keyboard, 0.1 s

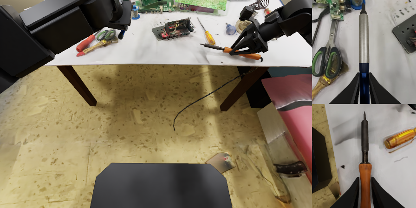R 282 339 420, -56 82 16, 27 -1 96, 19. L -115 292 485, 9 84 53, 99 0 -17, 15. Base. Camera 365, 0 87 50, 100 0 0

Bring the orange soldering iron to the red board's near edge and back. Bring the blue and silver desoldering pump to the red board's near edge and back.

R> d5 f1 l1 x19 L> f3 w5 x15
